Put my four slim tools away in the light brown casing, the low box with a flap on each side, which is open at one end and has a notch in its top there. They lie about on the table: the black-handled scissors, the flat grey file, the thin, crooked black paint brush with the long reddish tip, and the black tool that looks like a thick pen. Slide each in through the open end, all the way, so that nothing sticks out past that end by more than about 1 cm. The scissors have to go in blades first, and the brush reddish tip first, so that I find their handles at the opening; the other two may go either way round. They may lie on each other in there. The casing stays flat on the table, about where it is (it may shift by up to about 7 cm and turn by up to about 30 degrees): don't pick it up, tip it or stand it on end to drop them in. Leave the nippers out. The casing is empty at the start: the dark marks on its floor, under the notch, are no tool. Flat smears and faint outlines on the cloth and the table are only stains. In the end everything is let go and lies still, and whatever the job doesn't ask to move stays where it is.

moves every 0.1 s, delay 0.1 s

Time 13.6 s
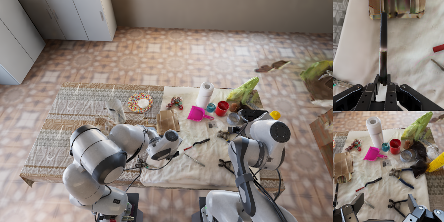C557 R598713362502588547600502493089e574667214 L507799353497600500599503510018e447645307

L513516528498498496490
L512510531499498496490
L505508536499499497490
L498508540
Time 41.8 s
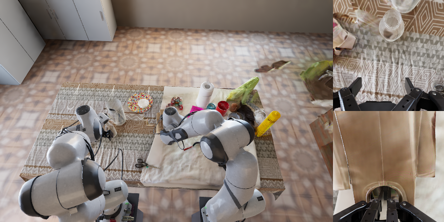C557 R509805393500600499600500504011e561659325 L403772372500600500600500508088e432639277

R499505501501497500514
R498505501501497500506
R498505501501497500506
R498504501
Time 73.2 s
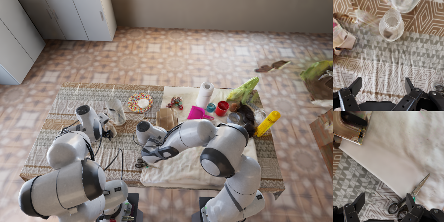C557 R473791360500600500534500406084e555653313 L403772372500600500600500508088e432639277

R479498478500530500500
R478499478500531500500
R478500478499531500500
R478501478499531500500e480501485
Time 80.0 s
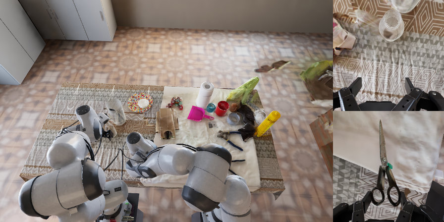C557 R466793347501600500520500402062e538652290 L403772372500600500600500508088e432639277

R532490492500472501490
R533490492500471501490
R534490493500471500490
R535490494500471500490
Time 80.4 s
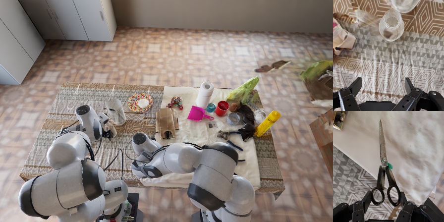C557 R473793346501600500547500412062e543650291 L403772372500600500600500508088e432639277

R535490495500472500490
R536490495500472501490
R537491496500472501490
R538491496500471501490
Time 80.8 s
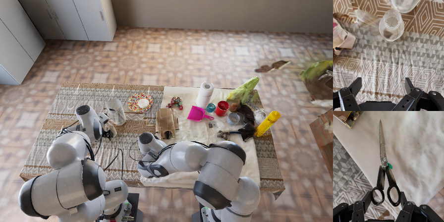C557 R481793346501600500570499428062e548647291 L403772372500600500600500508088e432639277

R538491497500471501490
R538492498500471501490
R538492499501471501490
R539492500501471501490
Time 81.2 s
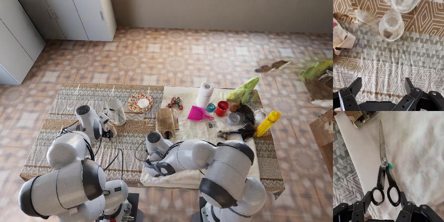C557 R491794347500600499587499451062e553646291 L403772372500600500600500508088e432639277

R539492500501471501490
R538492501501473500490
R530492500501480500490
R527492500501482501490
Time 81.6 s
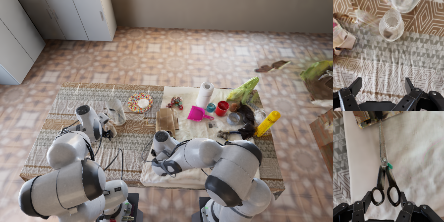C557 R500794349501600500597499475062e557644292 L403772372500600500600500508088e432639277

R524492500500484501490
R523492500501485501490
R522492500501487500490
R518492499501490500490
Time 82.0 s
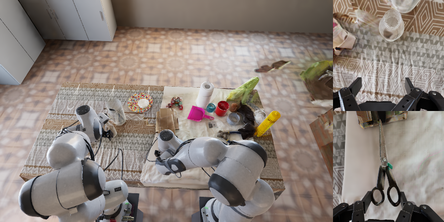C557 R505794350500600499599500490062e560643292 L403772372500600500600500508088e432639277

R516493499501491501490
R515493499501491501490
R516493500501491501490
R517493500500491500490
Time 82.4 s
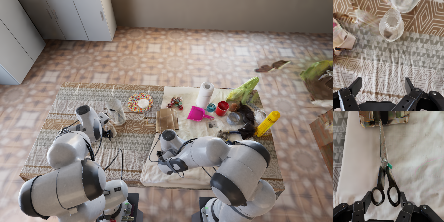C557 R507794351500600500600500498062e561643292 L403772372500600500600500508088e432639277

R515493499501493500490
R512493498501495500490
R510493497
R508493497
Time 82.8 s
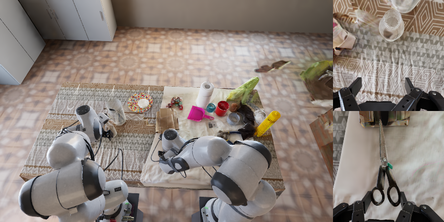C557 R509794351501600500600499503062e562643292 L403772372500600500600500508088e432639277

R508493497
R508493497
R507493497
R504494498
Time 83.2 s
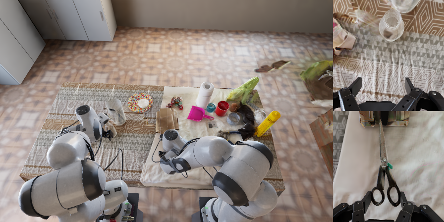C557 R510793351501600500600499505062e564642291 L403772372500600500600500508088e432639277

R502496498
hold
hold
R499502500
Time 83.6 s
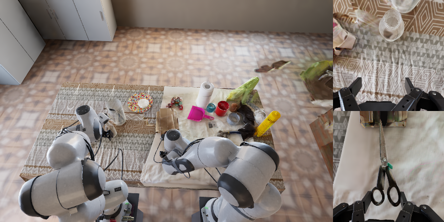C557 R511792350499600501600500505062e567642290 L403772372500600500600500508088e432639277

R499502500
R499502501
R499502501
R499502501
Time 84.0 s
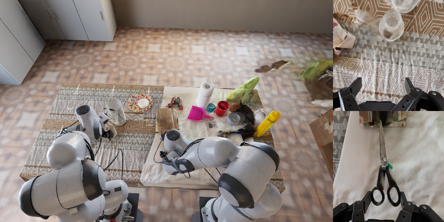C557 R511792350500600501600500504062e567642290 L403772372500600500600500508088e432639277

R499502501
R499502501
R499502501
R499502501
R499501502
R499500502
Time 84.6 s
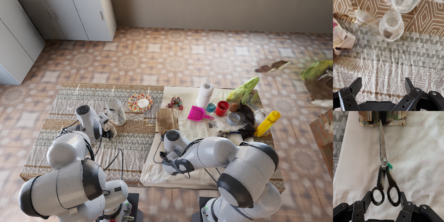C557 R511792350500600500600500504062e566642290 L403772372500600500600500508088e432639277

R499500502
hold
hold
hold
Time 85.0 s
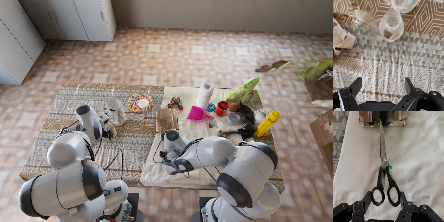C557 R511792350500600501600500504062e565642291 L403772372500600500600500508088e432639277

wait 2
R498509503498500500490
R496518506497499500490
R495527510496497500490
R493533513496496500490
R494527512498496500490
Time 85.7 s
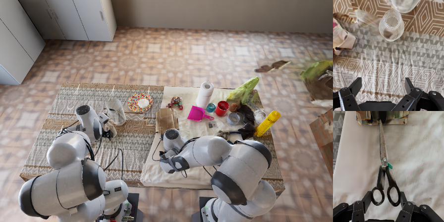C557 R510797351501600497600499504062e560644293 L403772372500600500600500508088e432639277

R495518510499497501490
R496510516
R496503522
R497501528
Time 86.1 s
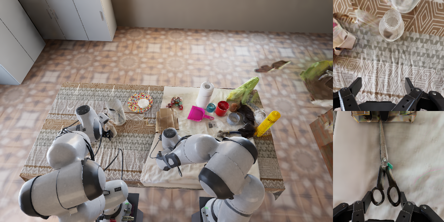C557 R509802355502600495600498506062e553647297 L403772372500600500600500508088e432639277

R497500530
R498501521
R498502518
R498502515
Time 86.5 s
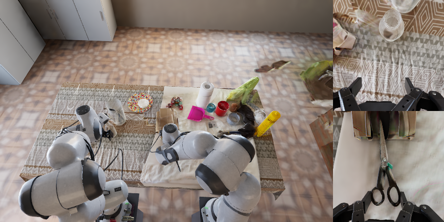C557 R509801362501600497600499506062e552648299 L403772372500600500600500508088e432639277

R498502515
R498501511
R498501509
R498501508
